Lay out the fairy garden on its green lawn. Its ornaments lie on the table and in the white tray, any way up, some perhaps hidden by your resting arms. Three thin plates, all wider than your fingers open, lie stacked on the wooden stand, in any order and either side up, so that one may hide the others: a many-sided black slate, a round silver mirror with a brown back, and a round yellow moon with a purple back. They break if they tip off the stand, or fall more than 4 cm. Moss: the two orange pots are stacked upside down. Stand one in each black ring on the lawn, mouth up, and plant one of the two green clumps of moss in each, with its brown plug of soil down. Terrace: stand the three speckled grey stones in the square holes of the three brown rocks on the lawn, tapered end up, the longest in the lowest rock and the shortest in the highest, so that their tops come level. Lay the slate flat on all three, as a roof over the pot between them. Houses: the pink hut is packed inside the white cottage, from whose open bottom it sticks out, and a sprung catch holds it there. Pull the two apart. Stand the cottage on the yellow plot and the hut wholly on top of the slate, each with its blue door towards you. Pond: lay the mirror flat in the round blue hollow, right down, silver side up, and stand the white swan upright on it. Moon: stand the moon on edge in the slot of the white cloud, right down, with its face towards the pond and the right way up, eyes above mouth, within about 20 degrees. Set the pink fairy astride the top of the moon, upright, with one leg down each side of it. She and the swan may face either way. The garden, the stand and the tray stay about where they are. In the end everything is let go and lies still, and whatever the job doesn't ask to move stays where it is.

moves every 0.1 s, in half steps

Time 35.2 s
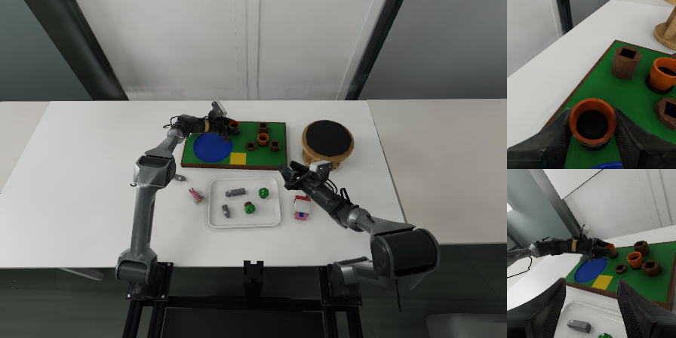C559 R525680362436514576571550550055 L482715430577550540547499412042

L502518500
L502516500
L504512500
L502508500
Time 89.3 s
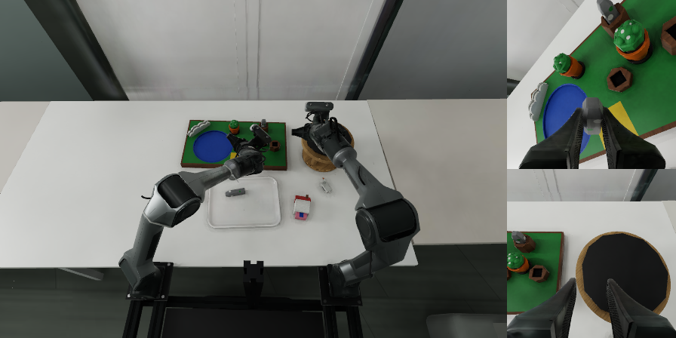C559 R552676393509573567600495492032 L491703398484566574575557466020

R535494469 L576476523522484454490
R535492469498504502500 L576478521522484454490
R535492469498504502500 L574478520520486452490
R537494469498504502500 L574478520520486452490
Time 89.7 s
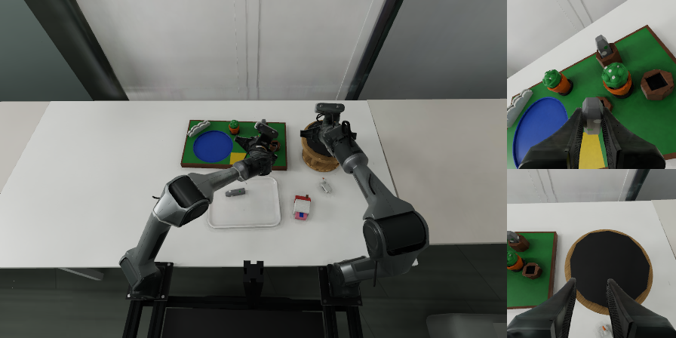C559 R557673389510573568599496490032 L501702401490561579588543478020

R535494469500504502500 L574478520520486452490
R535494469500506502500 L574480520518488450490
R533494469 L572482520516488452490
R522500478 L553484513511492465490
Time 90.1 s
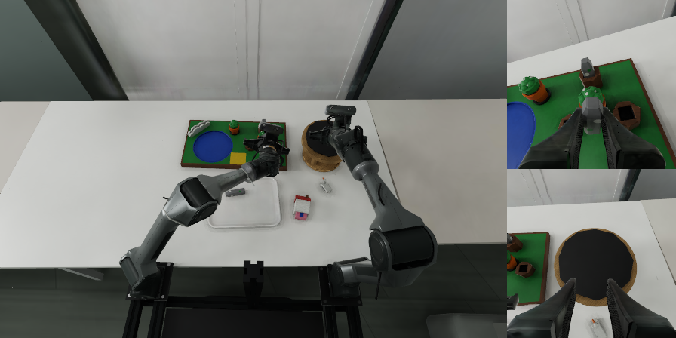C559 R564669384512572569599496487032 L512701405499554584598518490020

R518502480498502502500 L547488510510494471490
R518502480500504502500 L543492510510494473490
R520502480 L543492510510496473490
R515504485 L535492507508498479490
